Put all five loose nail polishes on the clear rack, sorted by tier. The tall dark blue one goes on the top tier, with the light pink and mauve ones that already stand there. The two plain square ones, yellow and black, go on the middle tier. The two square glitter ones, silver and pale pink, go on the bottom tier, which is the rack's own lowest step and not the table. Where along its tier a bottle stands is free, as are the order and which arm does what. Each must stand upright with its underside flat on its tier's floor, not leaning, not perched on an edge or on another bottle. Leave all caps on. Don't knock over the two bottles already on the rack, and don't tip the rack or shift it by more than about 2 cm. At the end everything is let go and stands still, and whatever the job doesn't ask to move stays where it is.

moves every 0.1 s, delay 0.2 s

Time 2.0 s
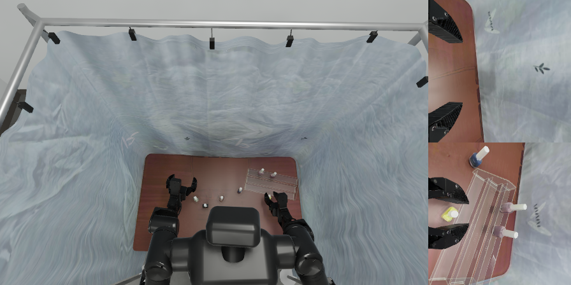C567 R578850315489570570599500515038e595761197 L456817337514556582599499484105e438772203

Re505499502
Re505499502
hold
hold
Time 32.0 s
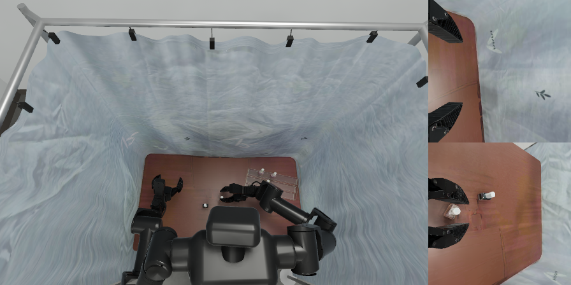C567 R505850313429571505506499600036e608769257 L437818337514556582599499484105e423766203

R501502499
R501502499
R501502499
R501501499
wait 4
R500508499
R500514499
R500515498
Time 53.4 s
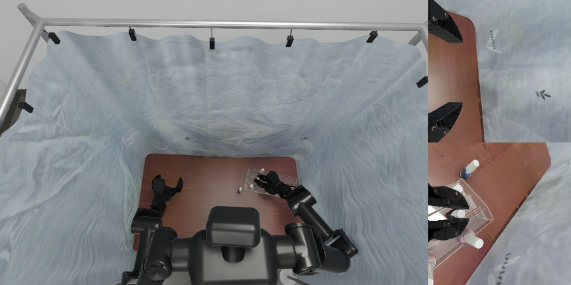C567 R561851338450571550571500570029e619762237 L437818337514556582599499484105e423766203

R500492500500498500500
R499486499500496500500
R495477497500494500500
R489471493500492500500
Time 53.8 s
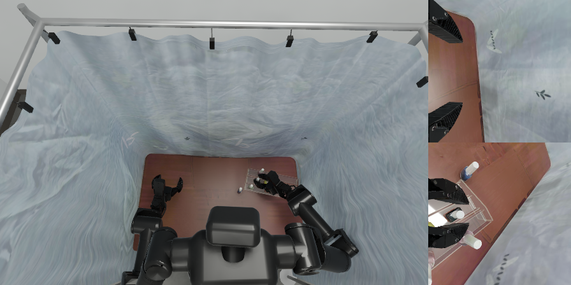C567 R560849338449571549569500572036e620760238 L437818337514556582599499484105e423766203

R479476489501492500500
R472485484500493500500
R474492483499494500500
R474499484500494500500
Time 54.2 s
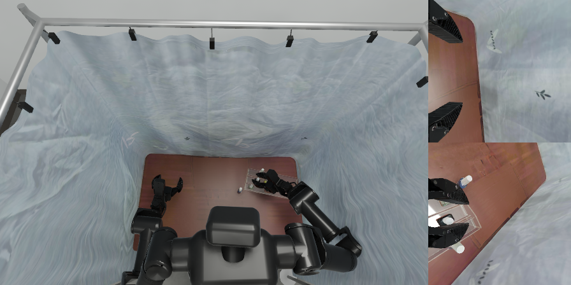C567 R552839335444571543561500579036e623757239 L437818337514556582599499484105e423766203

R473505485500494500500
R473507484499494500500
R483503491500496500500
R488505494
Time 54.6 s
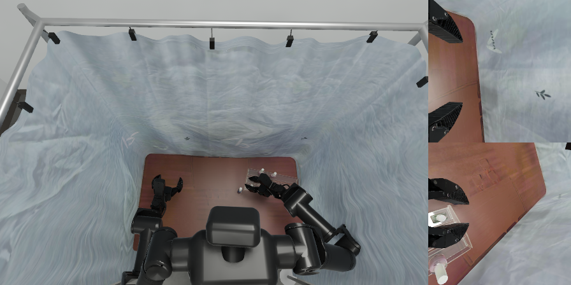C567 R542841329441571538554500584036e622758239 L437818337514556582599499484105e423766203

R489508494500498500500
R489509493499497500500
R492507496
R494506497
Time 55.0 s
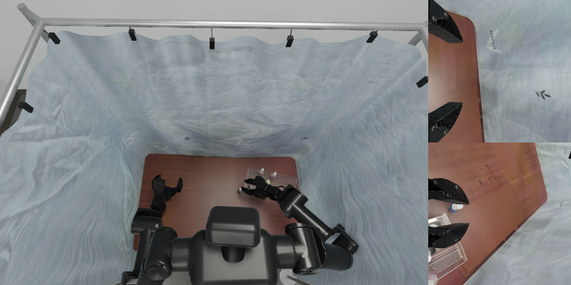C567 R538843326440571536551500586036e620760239 L437818337514556582599499484105e423766203

R494506496500499500500
R494505497
R495505497500498500500
R495505497
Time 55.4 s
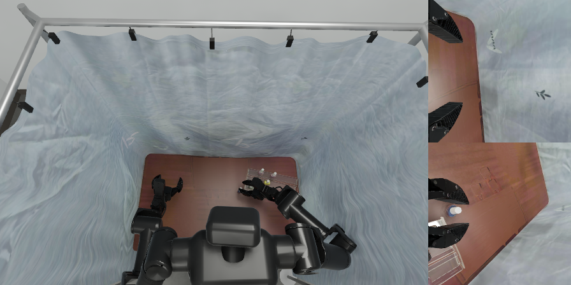C567 R535845325439571535550500587036e619762240 L437818337514556582599499484105e423766203

R497503498
R498501499
hold
hold
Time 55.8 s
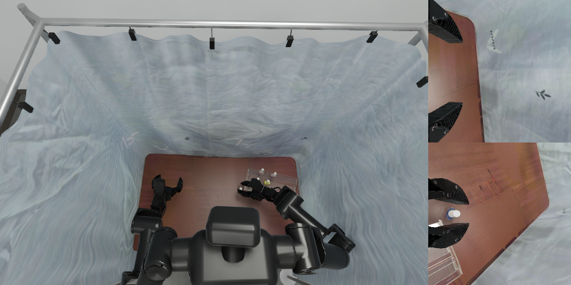C567 R534846324438571535549500587036e618763240 L437818337514556582599499484105e423766203

hold
R500508500
R500514500
R500515499
R500512499
R500510499
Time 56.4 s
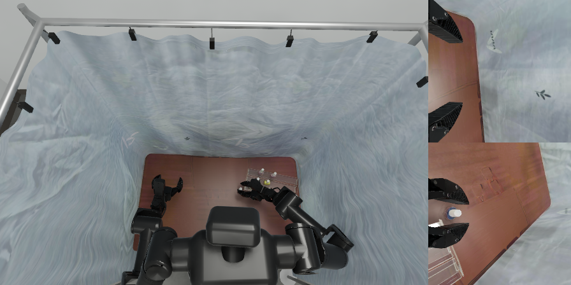C567 R534851324439571535549499587036e616764240 L437818337514556582599499484105e423766203

R500508499
R500507499
R500507500
R500508499
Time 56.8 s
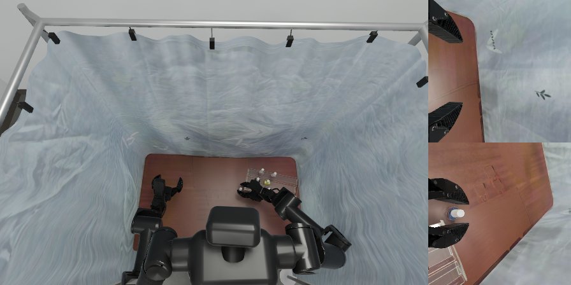C567 R534854324439571535549499587036e615765240 L437818337514556582599499484105e423766203

R500505499
R500502499
hold
hold
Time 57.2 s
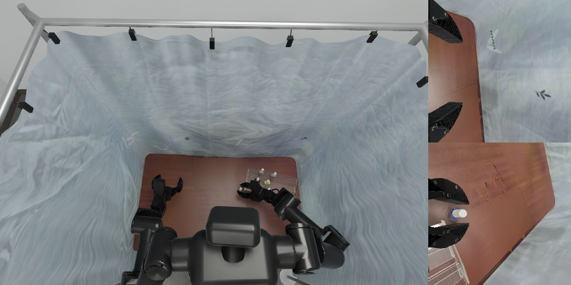C567 R534856324439571535549500587036e614766241 L437818337514556582599499484105e423766203

hold
R500500500500500500464
R500500500500500500464
R500500500500500500475
R500500500500500500484
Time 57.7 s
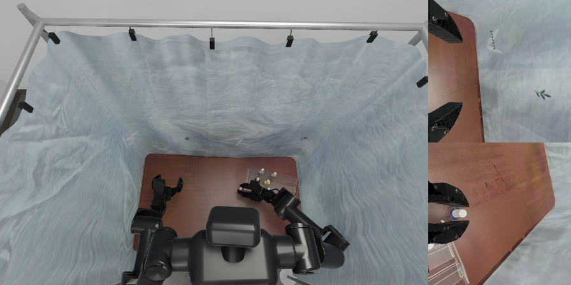C567 R534856324439571535549500587017e614766240 L437818337514556582599499484105e423766203

R500500500500500500484
R500500500500500500484
R500492500500504500490
R500483501500508500490
R500469500500513501490
R501461500500516501490
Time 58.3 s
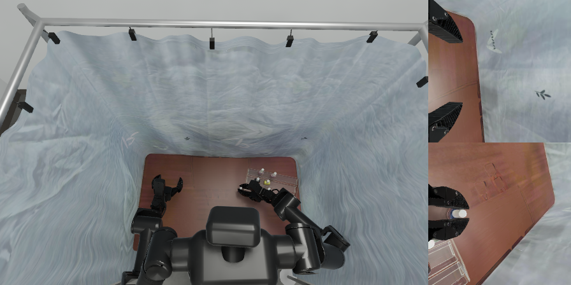C567 R534851325442571540556499583017e615765237 L437818337514556582599499484105e423766203

R509455496500516501490
R518453493500517500490
R529467495500514500490
R532479497500511501490
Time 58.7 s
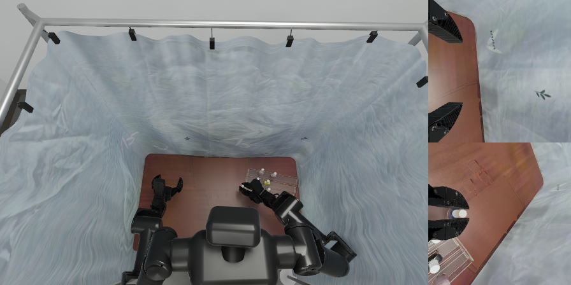C567 R538836324452571552573500568017e617762229 L437818337514556582599499484105e423766203

R537487499500512499490
R522491499500507499490e500493482
R522494501500507500490
R530492504500510500490
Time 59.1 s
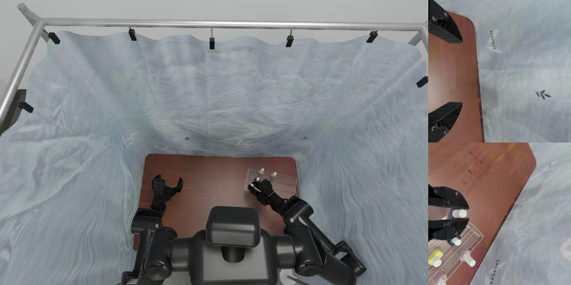C567 R550830323460571558582500558017e619757220 L437818337514556582599499484105e423766203

R537491505500512500490
R523494502500507500490
R523496504500507500490
R529494507500510500490
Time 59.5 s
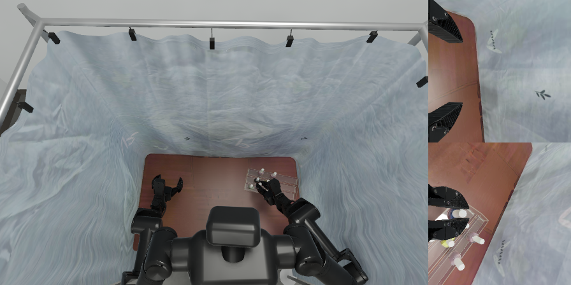C567 R562827325468571563589500546017e618755214 L437818337514556582599499484105e423766203

R537494509500512499490
R523496505500507500490
R523497507500507500490
R530499509500510500490
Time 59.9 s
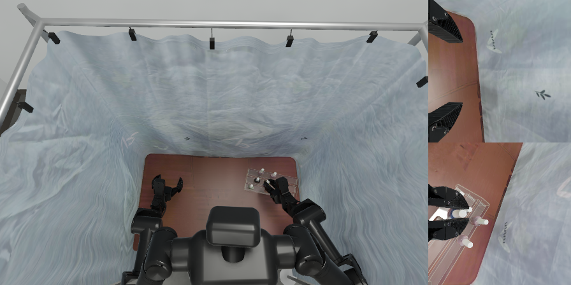C567 R572825328475571566594500535017e617755211 L437818337514556582599499484105e423766203

R538498512500512499490
R524498508500507500490
R523499511501507500490
R528501514500510500490
